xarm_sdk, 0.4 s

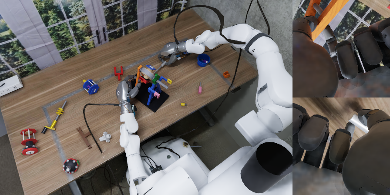R 644 -274 30, 7 2 -100, -98 -19 -7, 12, tips -53 -144 232, -53 -164 233, -24 -130 145, -1 -129 144, 15 -131 138. L 570 -34 132, 27 -93 -26, 96 27 1, 10, tips -51 159 218, -51 177 218, -26 152 124, -7 162 127, 13 158 114. Camera -15 290 1093, 42 -27 -87, -54 -84 0
right.set_servo_cartesian([644.4, -273.7, 29.6, -176.1, 0.3, -79.0])
right.set_gripper_position(106)
right.move_thumb(-53.0, -143.8, 231.7)
right.move_index(-53.3, -164.3, 233.4)
right.move_middle(-24.3, -130.2, 144.8)
right.move_ring(-1.3, -129.1, 144.3)
right.move_little(15.1, -131.5, 138.4)
left.set_servo_cartesian([570.1, -33.9, 131.6, 177.7, 75.1, 103.6])
left.set_gripper_position(92)
left.move_thumb(-50.7, 158.6, 217.8)
left.move_index(-51.5, 176.9, 218.2)
left.move_middle(-25.7, 152.1, 124.4)
left.move_ring(-7.4, 162.0, 127.1)
left.move_little(13.5, 157.7, 113.7)

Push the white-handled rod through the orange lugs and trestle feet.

right.set_servo_cartesian([642.6, -264.4, 28.2, -176.1, 0.4, -78.7])
right.set_gripper_position(0)
right.move_thumb(-53.1, -143.6, 231.8)
right.move_ring(-1.3, -129.1, 144.4)
left.set_servo_cartesian([570.1, -33.8, 131.5, 178.0, 75.0, 103.9])
left.set_gripper_position(0)
left.move_thumb(-50.8, 158.4, 217.9)
